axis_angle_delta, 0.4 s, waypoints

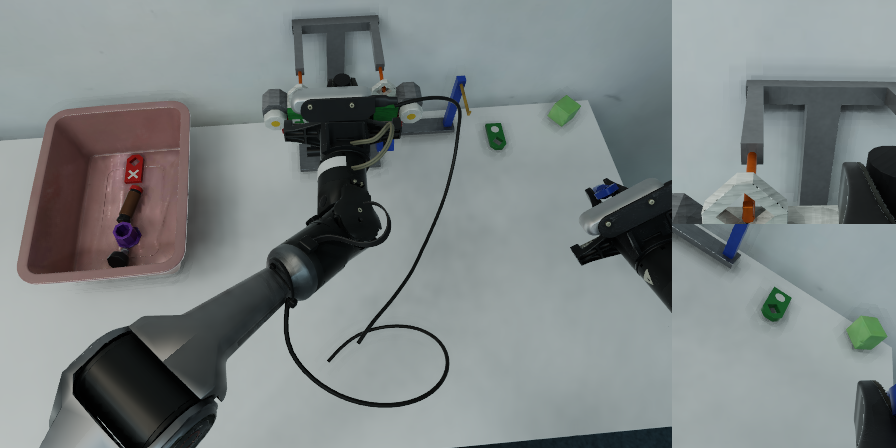R 367 -384 163, 92 0 -40, 22 -83 51, 18. L 535 -60 219, 99 -11 -8, -11 -99 1, 22. Camera 95 1 703, 45 -5 -89, -12 -99 0

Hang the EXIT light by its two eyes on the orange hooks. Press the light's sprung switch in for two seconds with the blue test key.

right gripper: 0.2
left position: 1.2 -0.1 -0.2; rotation: 0.51 -0.71 0.48 0.3; gripper: 0.0
